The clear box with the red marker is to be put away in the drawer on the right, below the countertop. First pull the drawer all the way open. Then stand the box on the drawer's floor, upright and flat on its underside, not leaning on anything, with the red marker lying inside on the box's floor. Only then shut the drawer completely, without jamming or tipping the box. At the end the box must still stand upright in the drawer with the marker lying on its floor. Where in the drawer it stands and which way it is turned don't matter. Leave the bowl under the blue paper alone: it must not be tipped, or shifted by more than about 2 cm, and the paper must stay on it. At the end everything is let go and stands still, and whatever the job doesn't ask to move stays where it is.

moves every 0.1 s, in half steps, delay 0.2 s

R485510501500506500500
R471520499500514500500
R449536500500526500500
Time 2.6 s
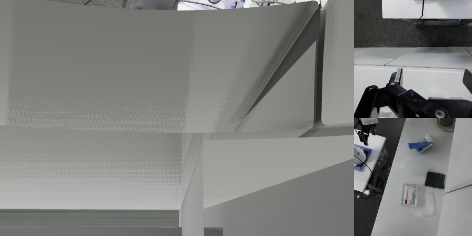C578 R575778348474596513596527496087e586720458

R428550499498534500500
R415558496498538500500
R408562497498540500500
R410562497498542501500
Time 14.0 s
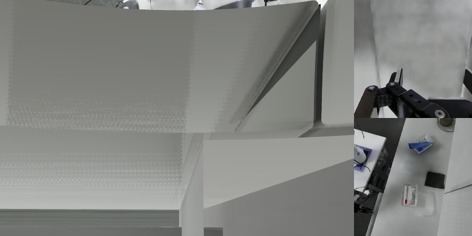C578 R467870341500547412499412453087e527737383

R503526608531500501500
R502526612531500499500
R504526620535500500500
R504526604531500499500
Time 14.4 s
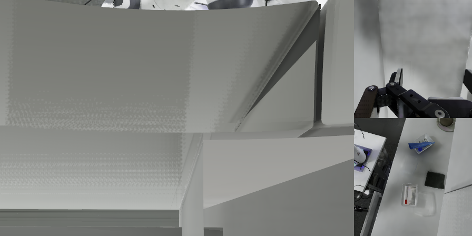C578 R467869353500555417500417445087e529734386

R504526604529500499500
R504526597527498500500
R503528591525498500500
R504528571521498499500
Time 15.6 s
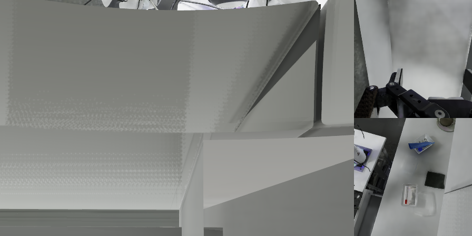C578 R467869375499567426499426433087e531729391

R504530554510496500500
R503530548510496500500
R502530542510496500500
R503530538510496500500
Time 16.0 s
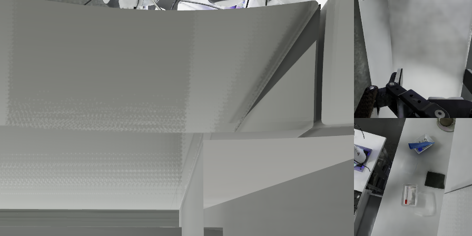C578 R467869378499568426499426432087e531729392

R504530536510496500500
R504530536510496500500
R504530536510496500500
R504530536510496500500
R504530536510496500500
R504514519510496500500
R503500503510496500500
R503464503510496500500
R503430503508496500500
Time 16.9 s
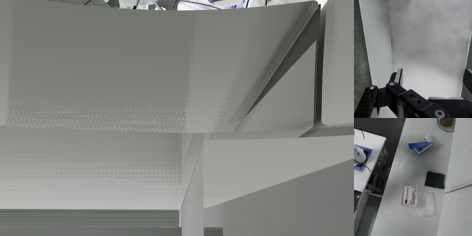C578 R467869378499568427498427432087e531729393

R509406496517486508500
R514394491526478519500
R523394483533470524500
R529394474535468527500
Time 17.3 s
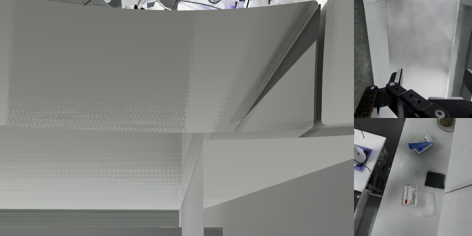C578 R467862378502572431501431428087e538724396

R532398462533464526500
R529402455529460525500
R522410442523456524495
R517420430519452523495
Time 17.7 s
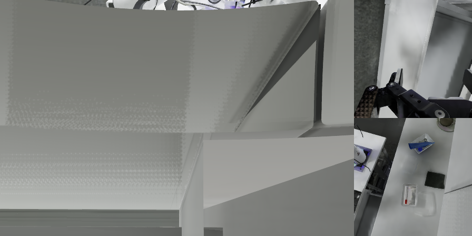C578 R472849374505584446521446419087e554714407

R509436420514452518492
R503450417513452515495
R493464433512462511495
R490468430512460509495
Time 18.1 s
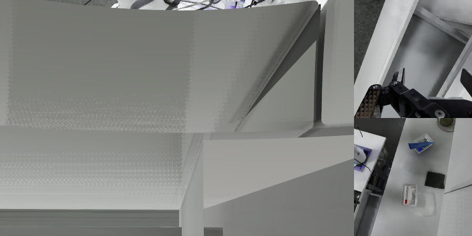C578 R477838363510588454544455423079e563711417

R486468427513458507495
R484472437511462505500
R482476430513460505500
R481478426513456507500
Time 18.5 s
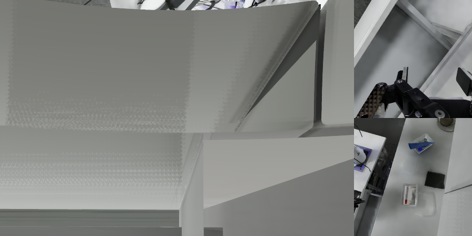C578 R480832352516590458559458431072e563711415

R479484433513458507500
R478482427513456507491
R479482423515452508491
R479484433513458507494
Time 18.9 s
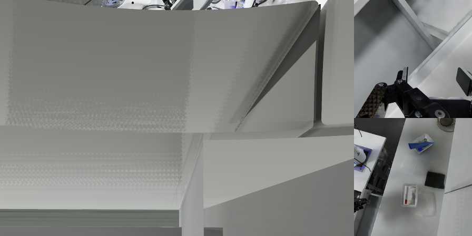C578 R482828342522591464570460441071e562711410

R479484425513456507496
R482486420513454507500
R481488426513456507500
R482490418513456507500
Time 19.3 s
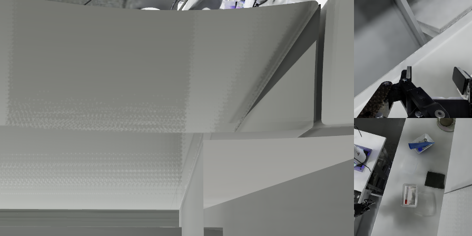C578 R483824331526592471581462454061e560713403

R483492414513456507500
R484492410513456507500
R486496404513458507494
R487500400513458507494
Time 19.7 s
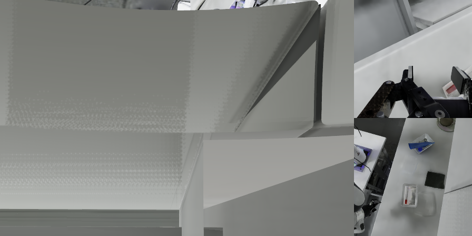C578 R485821320530593479588465469059e559715395

R489504401511460507500
R489506399511462507500
R489508397511464507500
R489510397511464507500
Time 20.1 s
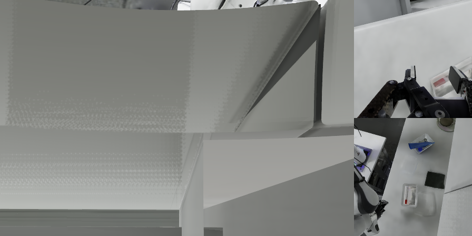C578 R487818306531594486593467483053e556719385

R492512395511464507500
R492514395509464506500
R490514401509466506500
R487516425507472504500
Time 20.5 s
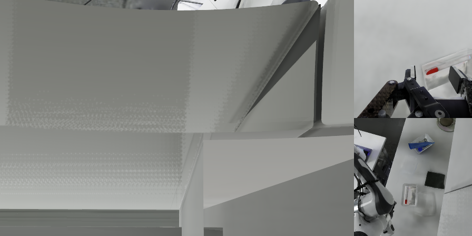C578 R490817292531595493595468495053e554725376

R485516435507476504495
R483516442507478504495
R484514447507480504500
R484514453505480503500
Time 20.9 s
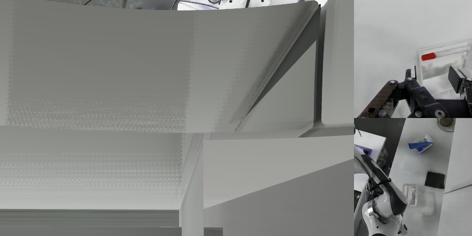C578 R492817281531595498595469504049e552731368

R485516459505482503500
R483516467503484503500
R482516471504486501500
R484516474504486501500
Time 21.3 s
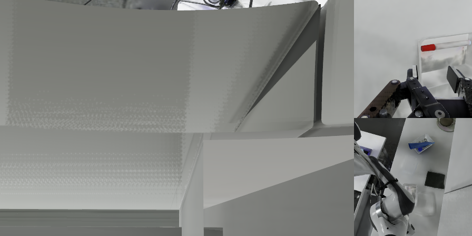C578 R492817275530595501595470509047e550736364

R484516474504486501500
R486516474504486501500
R484518480502488500500
R483518486501490502500
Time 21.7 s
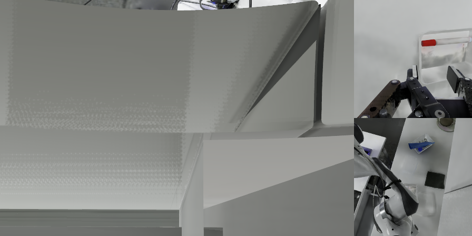C578 R493816273530595502595470511047e549739362

R483518492502492500500
R484518496502492500500
R484516496502492500500
R486516497502492500500
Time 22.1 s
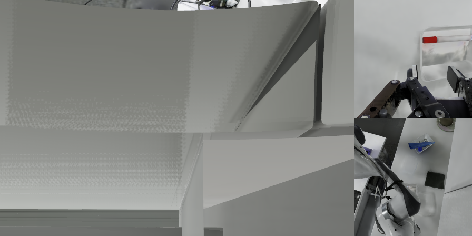C578 R493817271529596503595470513047e548741360

R487516495502494500500
R491510496
R495504495
hold
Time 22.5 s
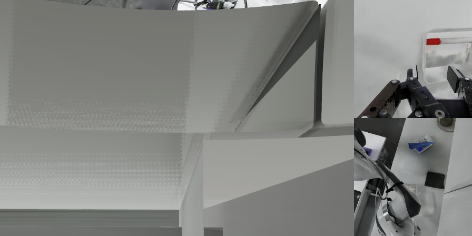C578 R491818271530595505594470515047e546743360

R500496498
R502496500
R501498502
R503500503
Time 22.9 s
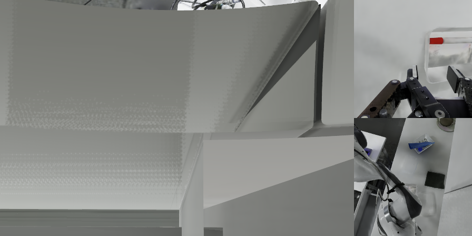C578 R490819270529596505594470516047e545745359

R503500503
R503500503
R503500503
R503500503
R503500503
R503500503
R503500503
R503500503
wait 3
R502496500
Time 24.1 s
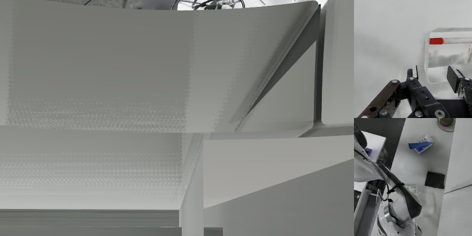C578 R490819270529595505594470516047e545745359

R502496500
hold
hold
hold
hold
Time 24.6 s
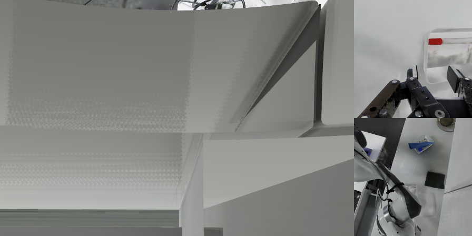C578 R491818270529595505594470515047e546744359

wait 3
R497502497
R504528499
R514556503
R523580506
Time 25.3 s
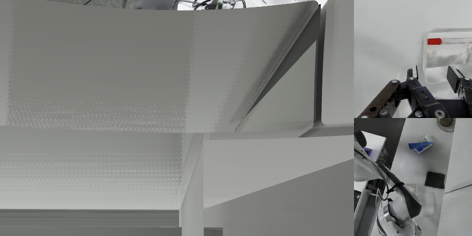C578 R491819270529595505594470515047e546744359

R529592507
R529580509
R524564510
R517542508
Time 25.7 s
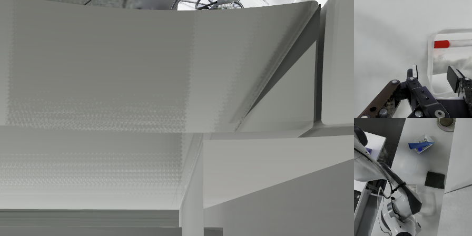C578 R493830270529596505595471514047e548744358

R511526507496494499500
R507510504496494499460
R503500503496494499460
R501496502496496499460
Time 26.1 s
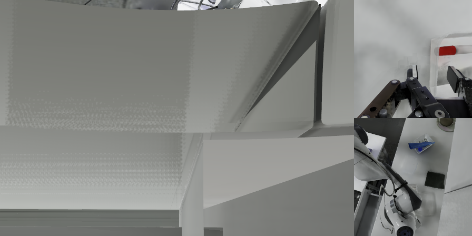C578 R496838271529596506595471513046e549744358

R500496500496496499464
R498496500496496499474
R498498500496494499482
R498498500498496500492
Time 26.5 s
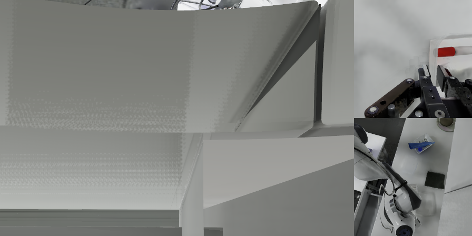C578 R496838272529596506595471514013e550743358

hold
hold
hold
hold
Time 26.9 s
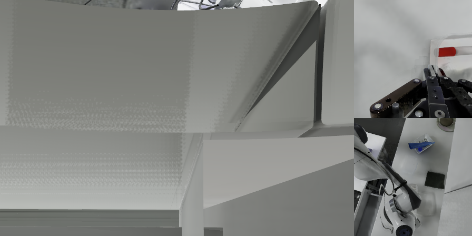C578 R496838272529596505594471516002e550743358

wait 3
R500484500
R500470498
R500432498
R500398500
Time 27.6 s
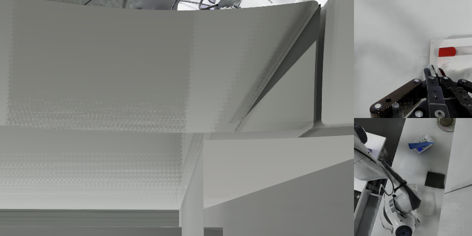C578 R496837271529596505594471516002e550742359

R501412502
R500438502
R501474502
R501498502507504497498
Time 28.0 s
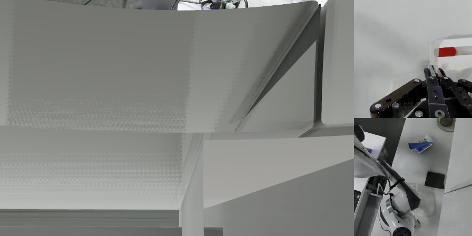C578 R496826271528596503594472518002e550739361

R502506500507504497498
R500504500506504499498
R499504498
R497504495
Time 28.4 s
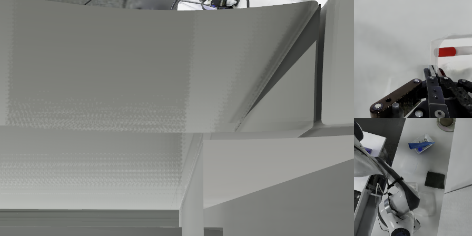C578 R497824272529596503594471517002e550738362

R497502495
R497502495
R497500497
hold
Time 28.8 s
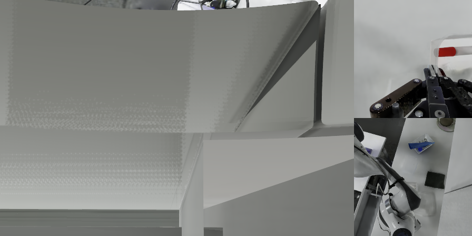C578 R497824272529596505594471516002e550739361

hold
hold
hold
hold
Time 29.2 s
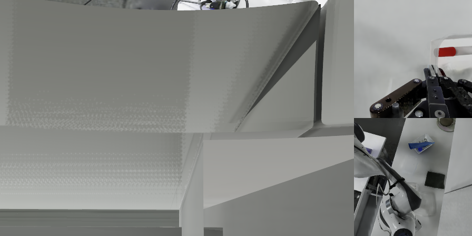C578 R496824271529596505594471516002e549740361

hold
R488498524500502500498
R476496548500504500498
R465494572500508498498
R460490589499510498498
R463488596497508497498
R468486599496508499498
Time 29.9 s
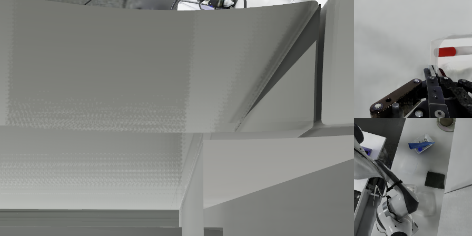C578 R491824276528596505595471512002e548739362

R471486598494508499498
R474488594494508501498
R474492594494506501498
R473494596494506501498
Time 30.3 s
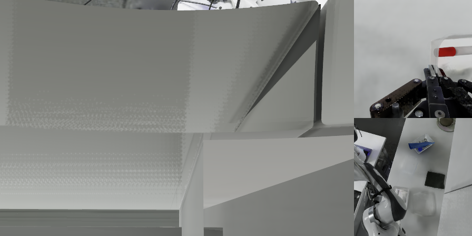C578 R484823289530595505595470506002e547734368

R474496594494506501498
R474496594494504501498
R476498595493504503498
R476498593493502503498
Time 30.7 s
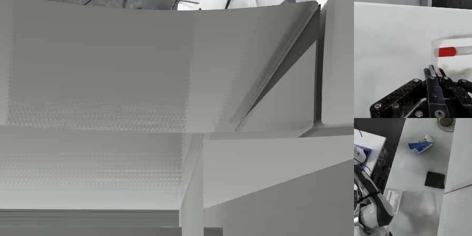C578 R477822302530595503595470501002e547730373

R477500595493500503498
R479500596493500503498
R480502594493500503498
R480504594493498503498
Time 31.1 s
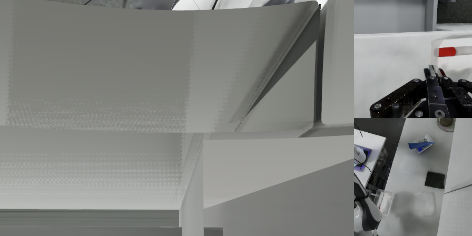C578 R471821315530595503595470498002e546727378

R480506594493496503498
R480508592493496503498
R475520587493496503498
R470530581493496503498
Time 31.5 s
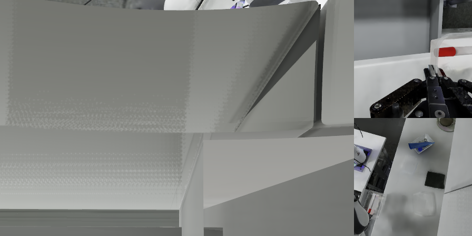C578 R465822329530595503595470497002e546724383

R468536575493496503498
R463552561493496503498
R456568547495496503498
R453578534495496503498
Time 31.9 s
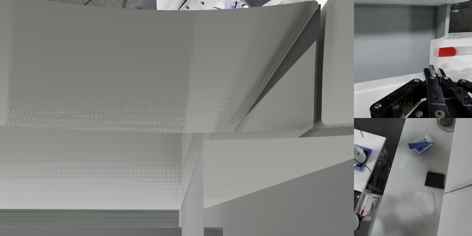C578 R460825341531595502595469498002e544724385

R453590518495496503498
R454596502493498503498
R453594491493498503498
R456598486493498503498
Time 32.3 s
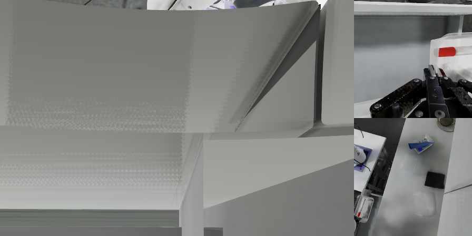C578 R454835348530595503595470498002e539728384

R461600485493498503498
R462598485491498502498
R470600487491498502498
R474602488491498502498
